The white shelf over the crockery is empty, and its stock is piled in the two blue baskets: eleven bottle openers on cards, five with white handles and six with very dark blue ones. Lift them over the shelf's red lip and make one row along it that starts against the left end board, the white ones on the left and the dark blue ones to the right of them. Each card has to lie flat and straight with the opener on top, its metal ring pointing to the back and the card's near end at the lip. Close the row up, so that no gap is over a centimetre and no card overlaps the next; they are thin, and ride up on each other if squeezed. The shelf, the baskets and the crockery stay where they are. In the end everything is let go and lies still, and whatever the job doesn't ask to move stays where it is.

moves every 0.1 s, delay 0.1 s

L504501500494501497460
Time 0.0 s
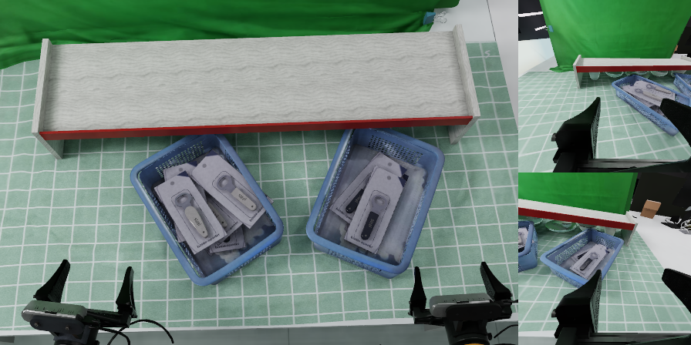C570 R576724291503539592599484504100 L431719292513524596599497487100

L507503501488502495460
L511503501482502492460
L514501501479503490474
L516501502477502489487
L517502503476501489500
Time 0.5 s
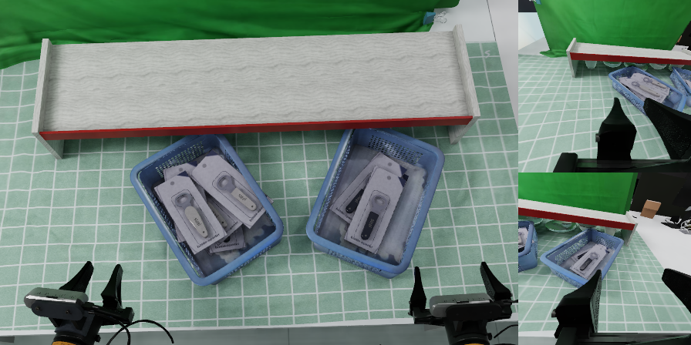C570 R576724291503539592599484504100 L434720292517542589598488487042

L517502504476499490500
L517502505476498491500
L517503506476496494500
L515503508476494496500
L513503511476492498500
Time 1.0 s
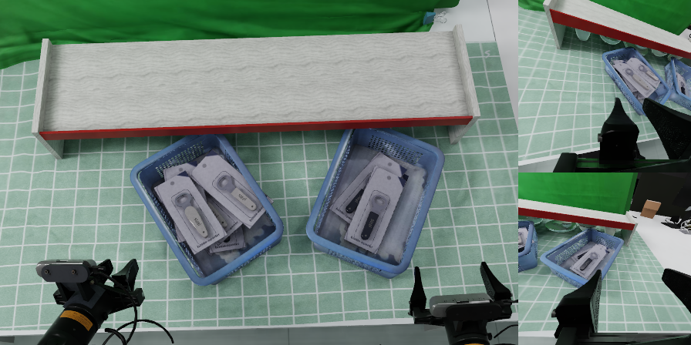C570 R576724291503539592599484504100 L440721293523567570596472495040

L514504513476491499500
L518505515476491501500
L519506516477489502500
L521507520479488504500
L523508522480486506500
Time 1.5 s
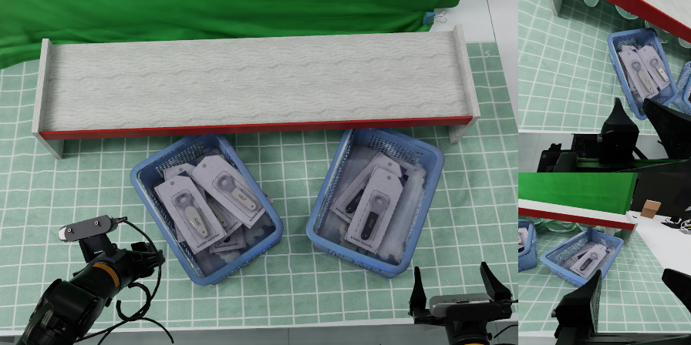C570 R576724291503539592599484504100 L447723299516587546595474518040

L527509525482485508500
L529510526485485509500
L522508520490488507500
L520507518493489507500
L519507516495490506500
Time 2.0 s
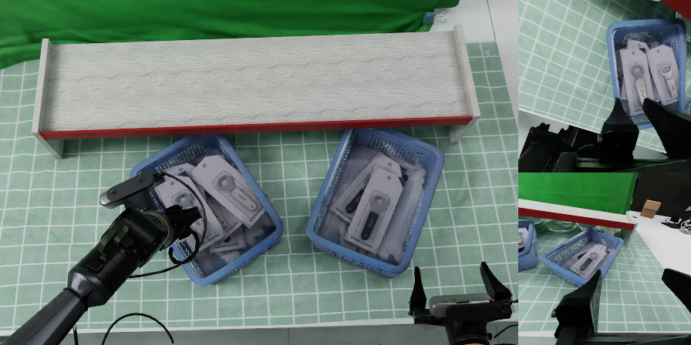C570 R576724291503539592599484504100 L458727310500596527591489540040

L519506516496491506500
L516505513497493505500
L513504510497494505500
L510503507498495504500
L507505505498497503500
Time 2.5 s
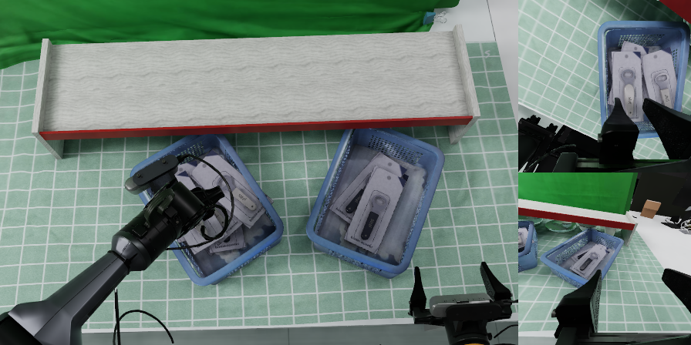C570 R576724291503539592599484504100 L465729316492597522587496550040

L505506503498498503500
L504507502498498503500
L504507502498498503500
L504507502498498503500
L503505502
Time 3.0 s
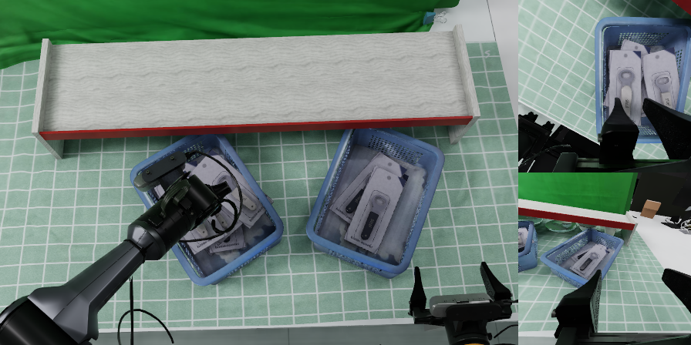C570 R576724291503539592599484504100 L467732318488597519585500553040

L502503500
hold
hold
hold
hold
hold
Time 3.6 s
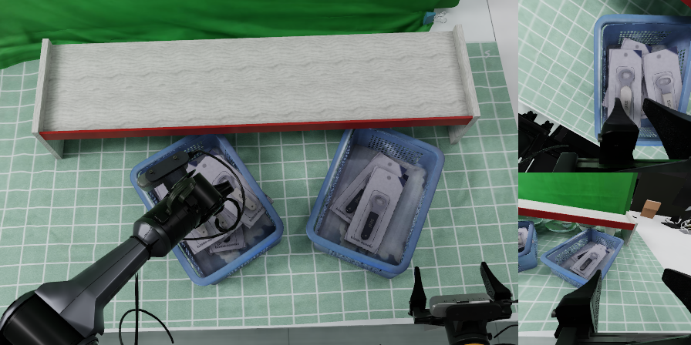C570 R576724291503539592599484504100 L467733318487597518585501553040

hold
hold
hold
hold
L500507500499501501500
L499514500498502501500
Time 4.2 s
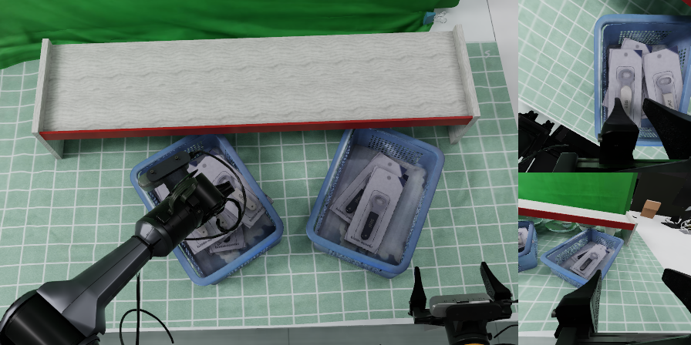C570 R576724291503539592599484504100 L467733318486597518585502553040

L499518500
L499519500
L499518500
L499517501
L499512501
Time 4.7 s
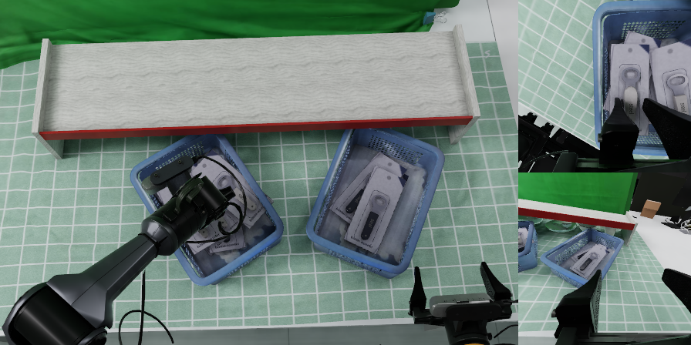C570 R576724291503539592599484504100 L467739317485598516585505552040

L499508501
L499505500500500500495
L498504500500500500495
L498504500500500500491
L498504499499500500491
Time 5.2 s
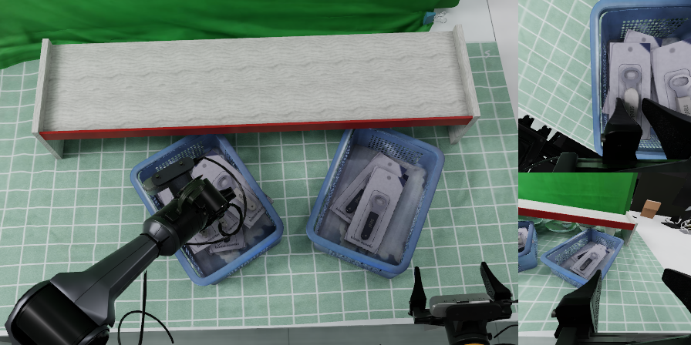C570 R576724291503539592599484504100 L467741318485597517586504552034

L499503498499500500491
L500500499499499500491
L500489503500500500491
L500480505500500500491
L498467509505503501491
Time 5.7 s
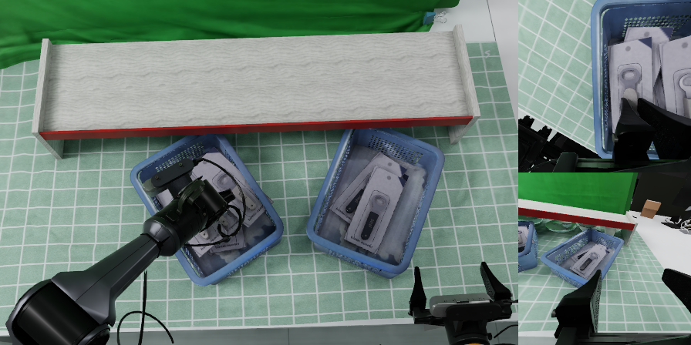C570 R576724291503539592599484504100 L467741318485597516586505552020

L495456512508505503495
L492452513514509505495
L490451513518512508495
L491457511518513508505
L492464508515512508500
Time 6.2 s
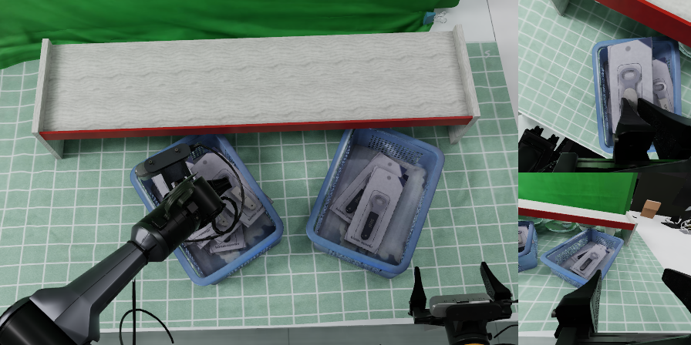C570 R576724291503539592599484504100 L464727323482593531590503544020

L494477504510507505500
L497486502506504503500
L499491501503502501500
L500493500
L501493500
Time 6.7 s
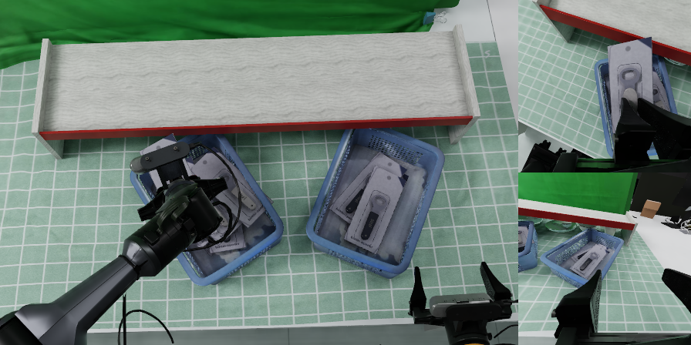C570 R576724291503539592599484504100 L462722324479589541593504538020

L501493500
L500494500
L500495500
L501497500
hold
hold
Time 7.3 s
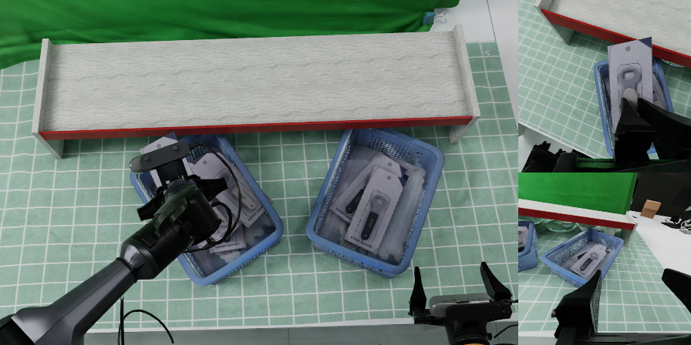C570 R576724291503539592599484504100 L463720324480588543593503537020

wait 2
L493498507498503502500
L485496513497505503500
L476495521496508505500
L470497526495509505500
L469498529494510505500
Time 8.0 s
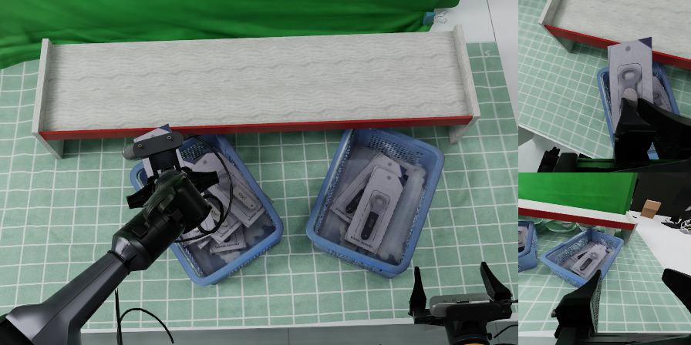C570 R576724291503539592599484504100 L457718328479588542595509530020

L480500521495507503500
L481501522497506502500
L478502525497506502500
L473502530497506502500
L479502525498505501500
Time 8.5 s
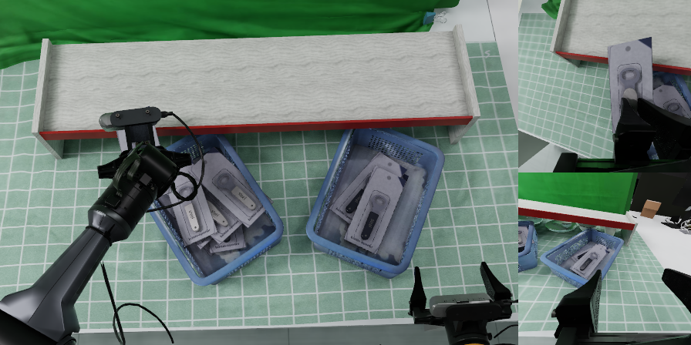C570 R576724291503539592599484504100 L445717337477590538597517520020

L479502525499505501500
L476502528499504501500
L472502532499505502500
L478502526499504501500
L479502526499504501500
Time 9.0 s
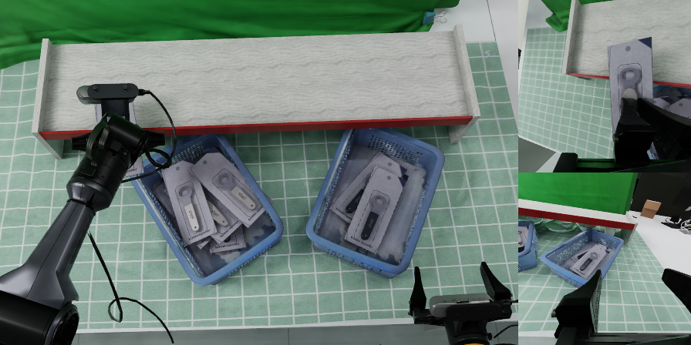C570 R576724291503539592599484504100 L434717347475590536597522513020

L476503529500504501500
L472503533500505501500
L478503526500504501500
L478502527500504501500
L475502529501504501500
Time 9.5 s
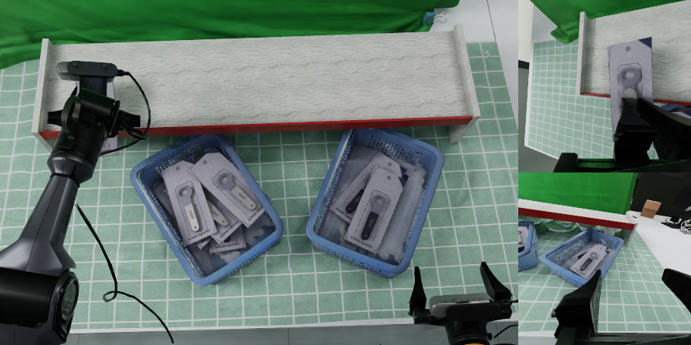C570 R576724291503539592599484504100 L424718357474590536596526506020

L472502533501504502500
L477503525500503501500
L479505523500503501500
L480507520499503500500
L480508519498502500500
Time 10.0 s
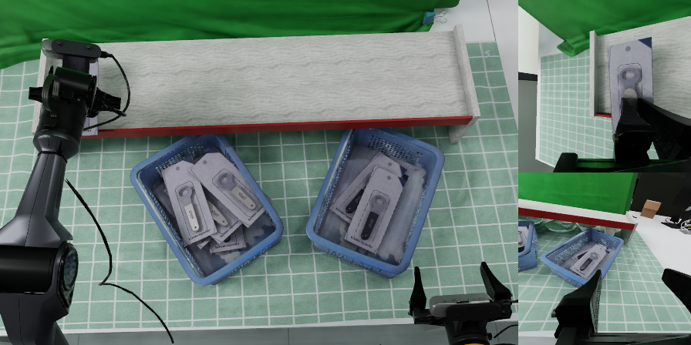C570 R576724291503539592599484504100 L414718367472589537596530500020

L482508516498502500500
L485507513
L489505510499501499500
L492507506498500499500
L494508504497500498500
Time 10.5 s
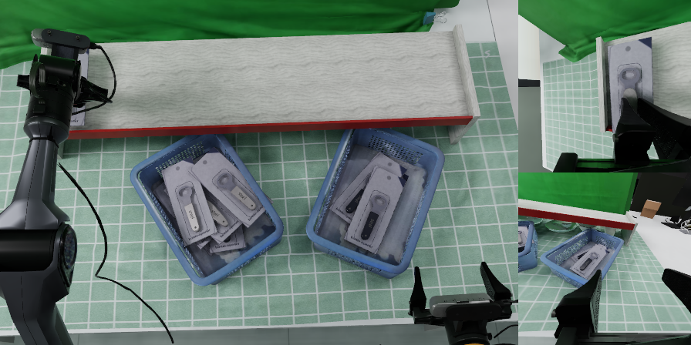C570 R576724291503539592599484504100 L408720373472589536595531496020

L495510502497499498500
L495511502497499498500
L495511502497499498500
L496509502498499498500
L496507501
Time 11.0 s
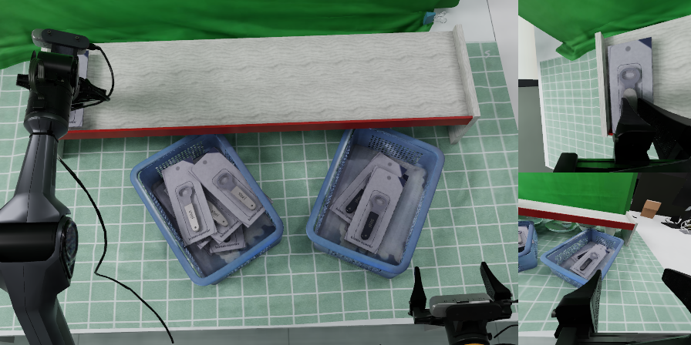C570 R576724291503539592599484504100 L406723373472590532595531494020

L497504501
L498503501
L499503501
L499503501
L499503501
L499503501
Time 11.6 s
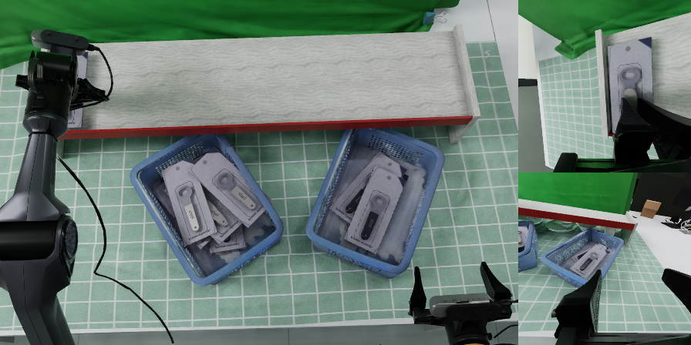C570 R576724291503539592599484504100 L406724373473591532595531494020

L499502502
hold
hold
hold
L500498501
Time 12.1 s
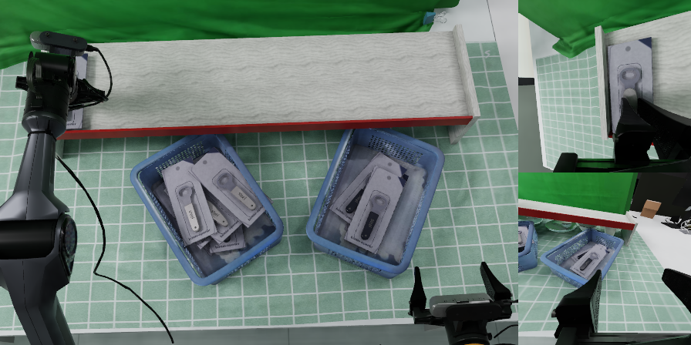C570 R576724291503539592599484504100 L406725373473591531595529495020

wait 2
L498501500
L496503499
L495504498
L497504497
L499502497
L500501498
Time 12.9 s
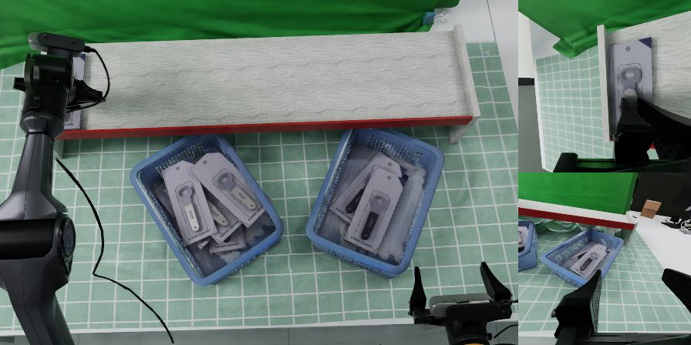C570 R576724291503539592599484504100 L404726374473591531595530495020

L500502498
L500503497
L500504498
L500503498
hold
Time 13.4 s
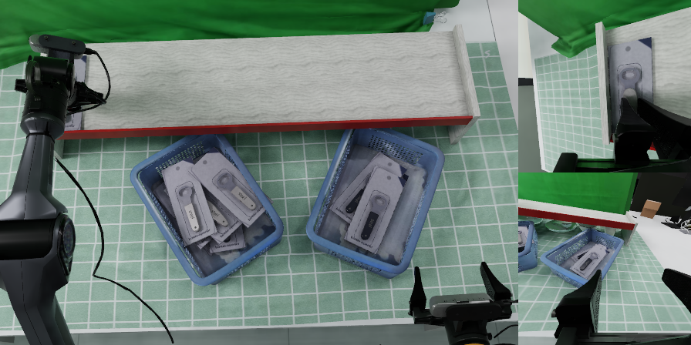C570 R576724291503539592599484504100 L404728373474591531595529495020

hold
hold
hold
hold
hold
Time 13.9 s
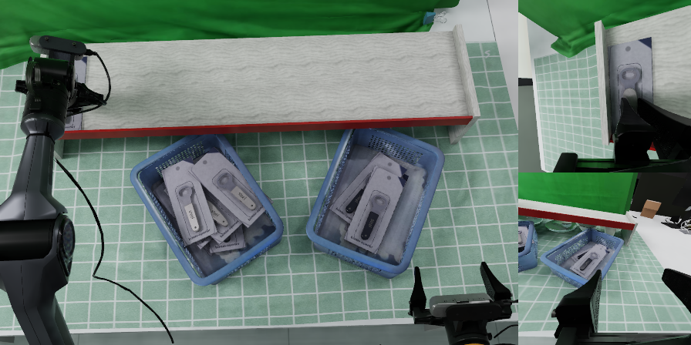C570 R576724291503539592599484504100 L404728373474591531595529495020

hold
hold
L500499500500500500514
L500499500500500500514
L500496500500500500508
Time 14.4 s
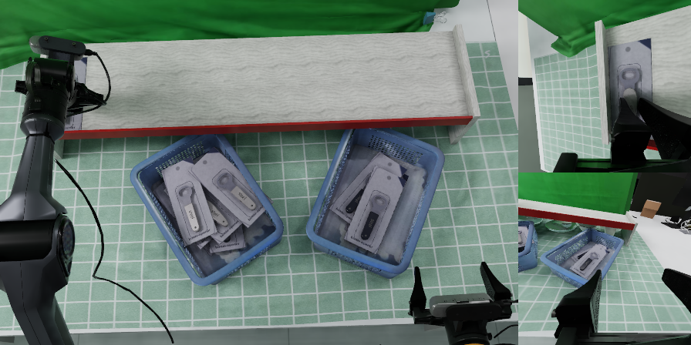C570 R576724291503539592599484504100 L404728373474591532595529495028

L500493500
L500487500501500500500
L500481500
L502477497504500500500
L505476495506499500500
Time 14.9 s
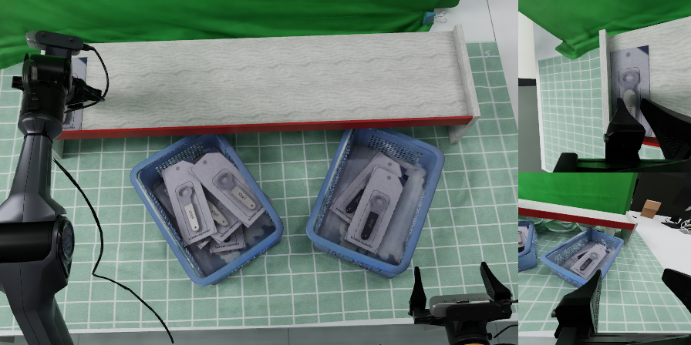C570 R576724291503539592599484504100 L404723374473590534595530496032

L518484489506496498500
L530493484504494496500
L536500483502493495500
L539502481502493495500
L539502481502492495500
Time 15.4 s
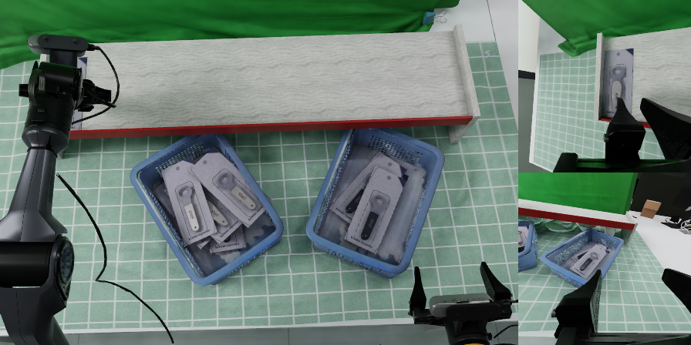C570 R576724291503539592599484504100 L413717368475589538597525506032

L540502480502492494500
L528502486501495496500
L528502486501495496500
L531502483501494496500
L538502480501492495500
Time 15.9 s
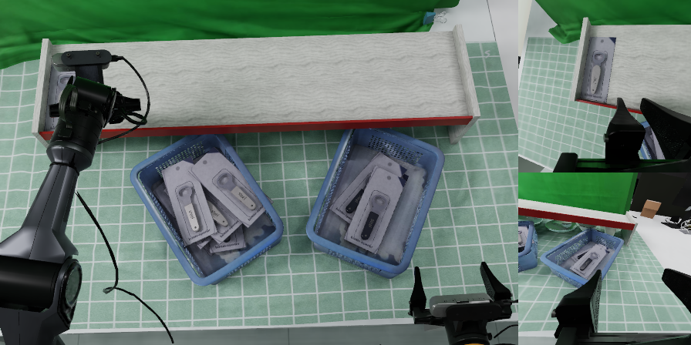C570 R576724291503539592599484504100 L426717361478590538597517517032

L528502486500495496500
L527503484500494496500
L530504480500493496500
L536505476500491495500
L526504482499494497500
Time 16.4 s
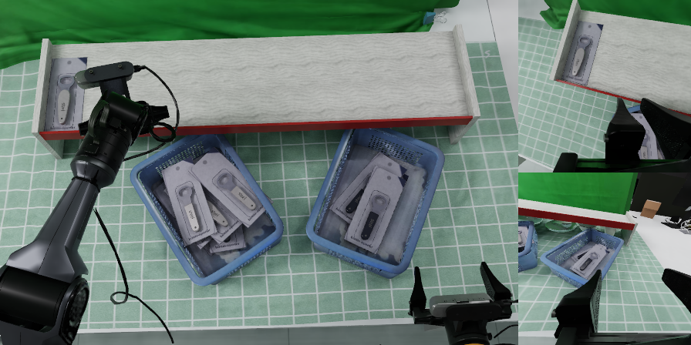C570 R576724291503539592599484504100 L440717355481590539596508527032

L525504482499494497500
L528505480500493496500
L534506476500491495500
L525505482499494497500
L525508482499494497500
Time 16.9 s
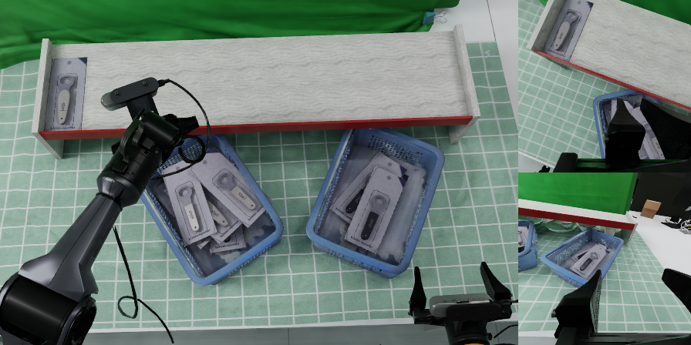C570 R576724291503539592599484504100 L453718349485590540593499537032

L527510480499492497500
L531512477499491497500
L533515476499490497500
L532518476498489497500
L526518480498490499500
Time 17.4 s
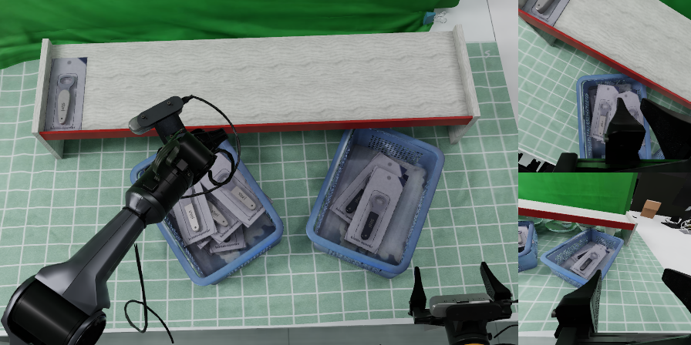C570 R576724291503539592599484504100 L466720342488591541587490547032

L525523481497490499500
L526526480496489500500
L523525481496490500500
L520523482497491501500
L518519486498492501500
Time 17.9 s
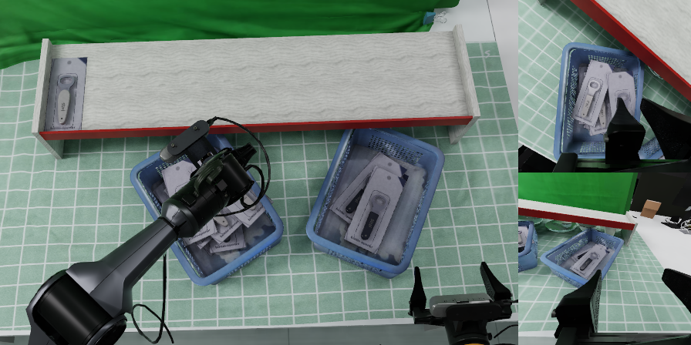C570 R576724291503539592599484504100 L479728335488592537579486560032

L515516487498493501500
L513514489498495502500
L510511492498496502500
L507509494499497502500
L505508494499498502500
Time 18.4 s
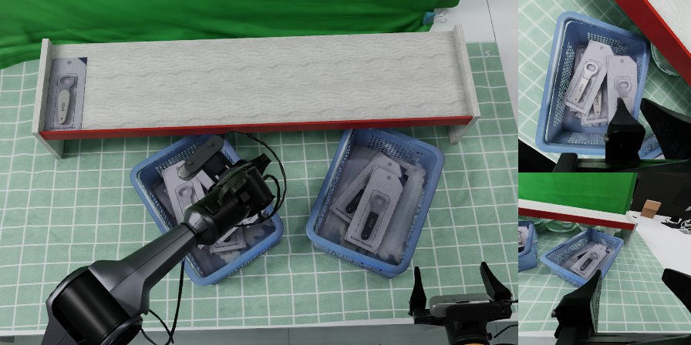C570 R576724291503539592599484504100 L485732331487593535573485567032

L505508494499498502500
L506508494498498503500
L506509494498498503500
L506509494499498503500
L504507494499499503500
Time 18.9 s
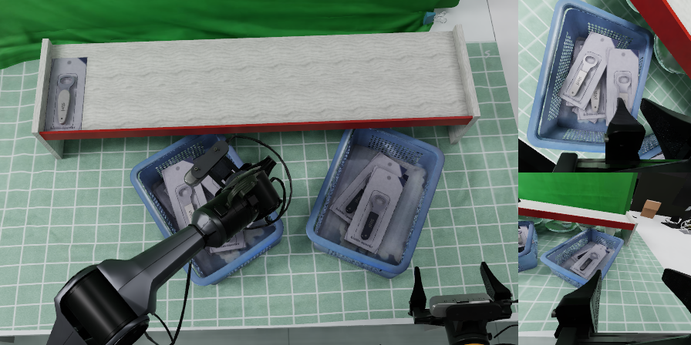C570 R576724291503539592599484504100 L488734330487593535570484570032

L502505496499500503500
L500504497499500503500
L499504498499500503500
L499504498499500503500
L499504498499501503500
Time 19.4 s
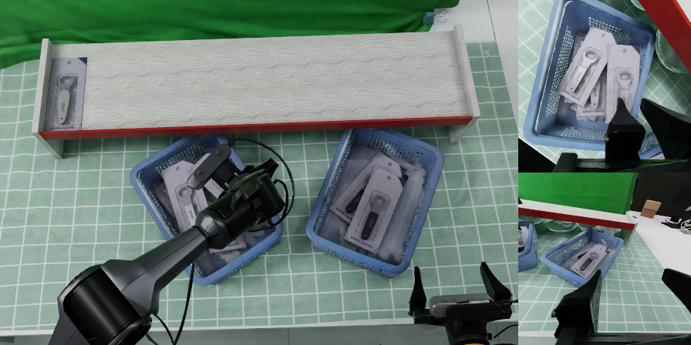C570 R576724291503539592599484504100 L489735329487593534569484571032

L499503498499501503500
L499501499
hold
hold
hold
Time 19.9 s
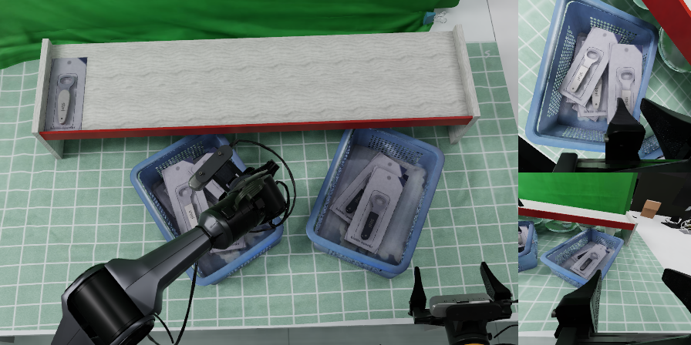C570 R576724291503539592599484504100 L488736329485593533569486571032

hold
L499506501498501502495
L498512503496501504495
L498515503497501504495
L498516502498500503500
L498514501
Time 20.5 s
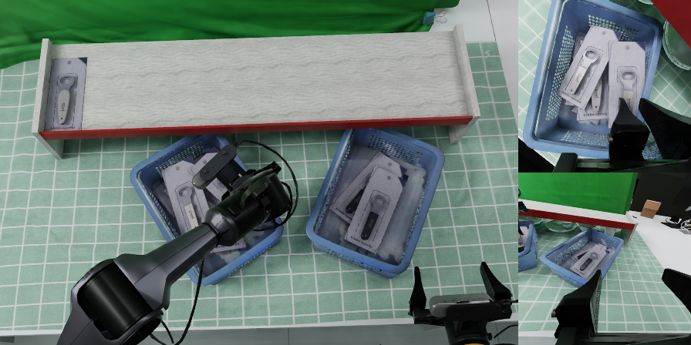C570 R576724291503539592599484504100 L488739329482593531571491569027

L498512502
L499509502
L499507502
L499505501
L499504501
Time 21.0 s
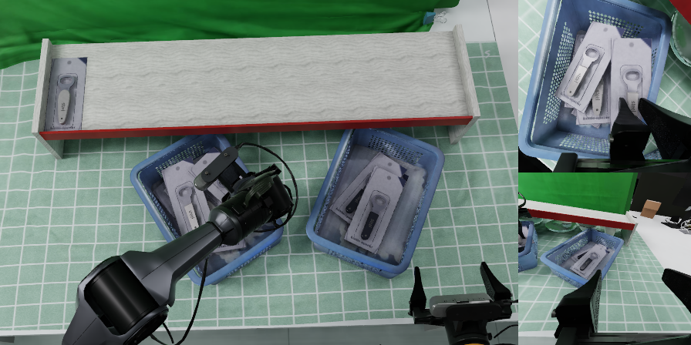C570 R576724291503539592599484504100 L488742329480593530572493570026

L499504501
L499504501500499499495
L498503501500499499495
L499502501500500499491
L499501500500500500491
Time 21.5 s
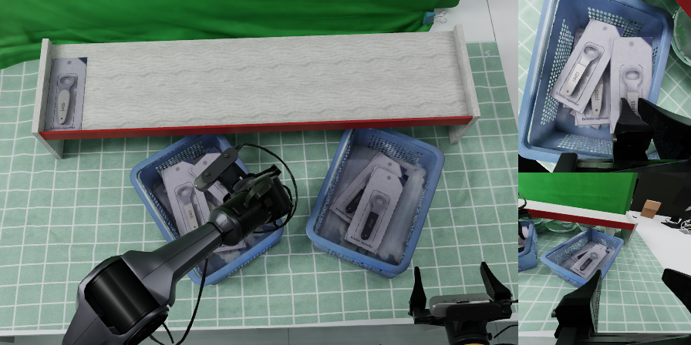C570 R576724291503539592599484504100 L488743329481593530571492570021

L496500499499501500491
L494500497499503500495
L493500497500503500495
L492499496500504500495
L492499495499504500505
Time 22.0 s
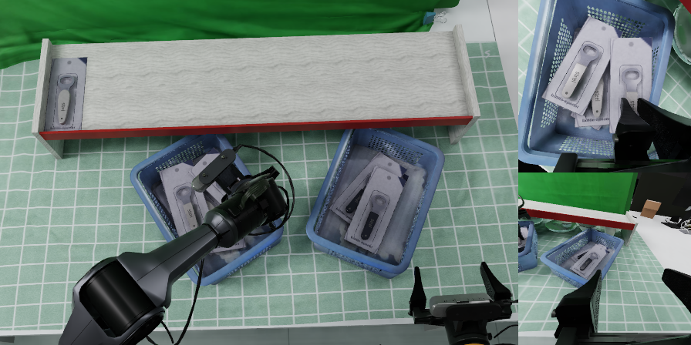C570 R576724291503539592599484504100 L487743329483593531573491568020

L493498496499504501500
L497497499
L499496500
L500496500
L500496500
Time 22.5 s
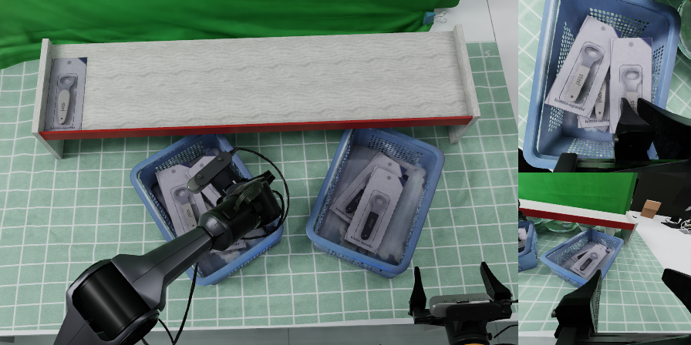C570 R576724291503539592599484504100 L485744327483594531575492566020

L500496500
L500496500
L500497500
hold
hold
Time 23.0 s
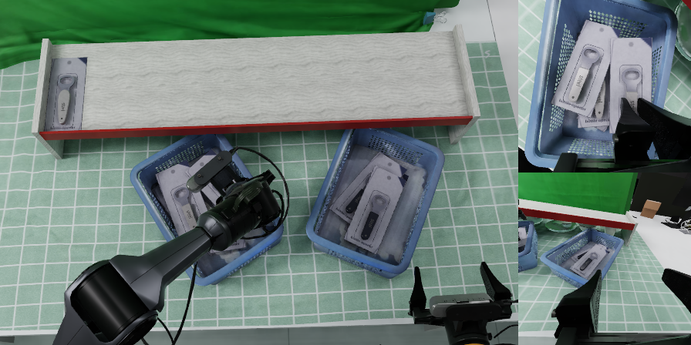C570 R576724291503539592599484504100 L485743328483594531575492565020

hold
hold
L496499497500503500500
L493498495500506500500
L492491494500506499500
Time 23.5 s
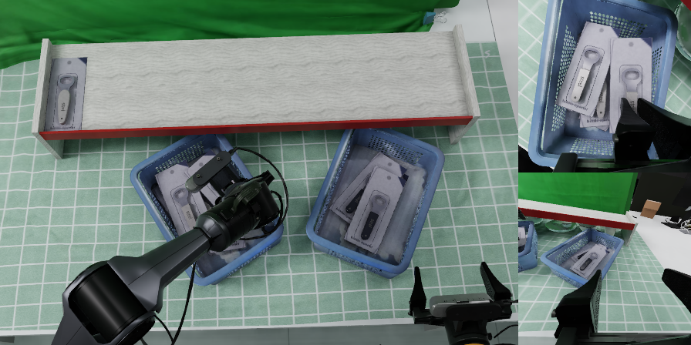C570 R576724291503539592599484504100 L484743327483594531576493564020

L493484495501505499500
L495471496505503499500
L497461497509501499500
L498452499514500499500
L499447499518499500500
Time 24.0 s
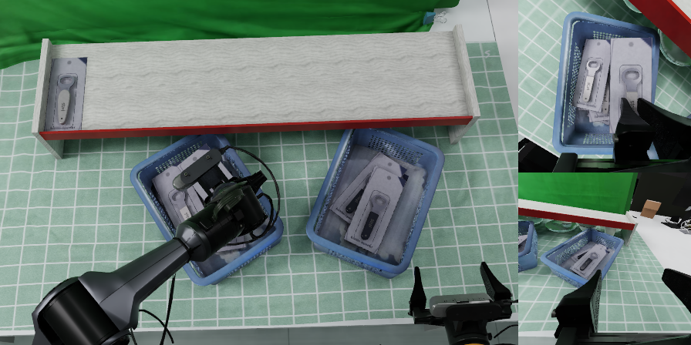C570 R576724291503539592599484504100 L482732325487592538579487560020

L500457499515499501500
L500468499512499501500
L500483500507499501500
L501491500504500500500
L501496500
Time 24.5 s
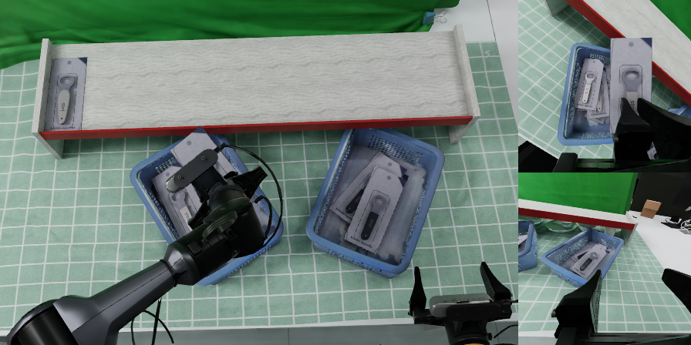C570 R576724291503539592599484504100 L481718325486584552579477557020

L502498500
L502499500
L502499500
hold
hold
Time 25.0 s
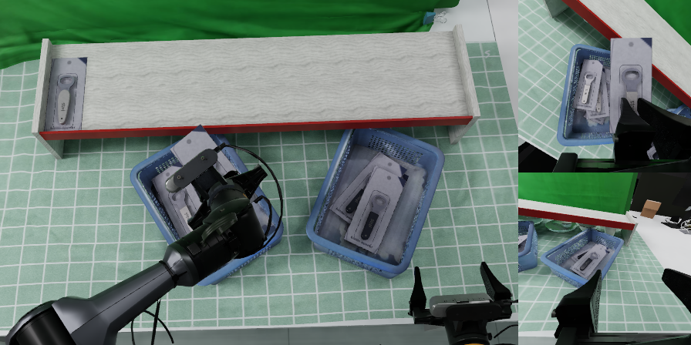C570 R576724291503539592599484504100 L482718326487584553579477557020

hold
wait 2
L493500506499502501500
L485500512498504502500
L475501520497507503500
L469501525496509503500
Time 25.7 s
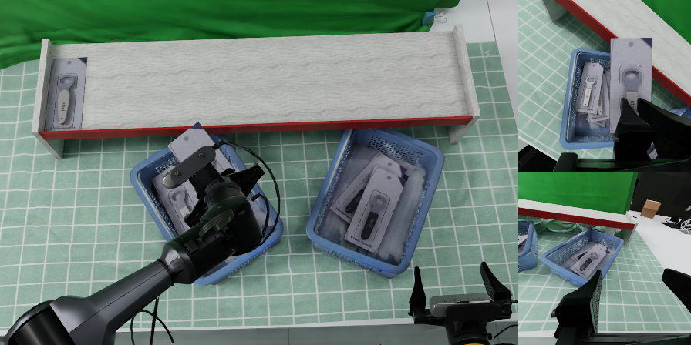C570 R576724291503539592599484504100 L479717327485584553581479555020

L468501528496511502500
L480501519497508500500
L480501519498509500500
L477501522497509501500
L471500527497511502500
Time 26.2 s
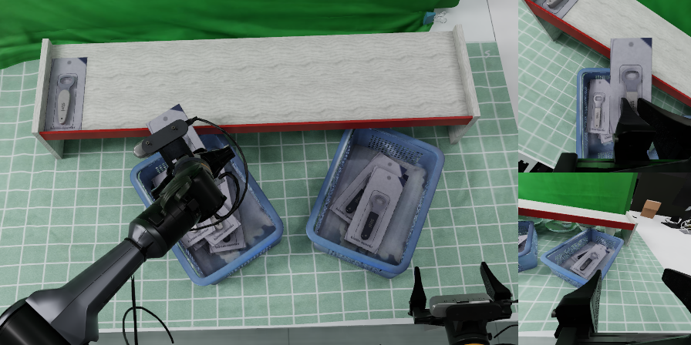C570 R576724291503539592599484504100 L467718336487586549587486547020

L478499522498509501500
L480498524498509500500
L478499528498510500500
L473500532498511501500
L480500526499509500500
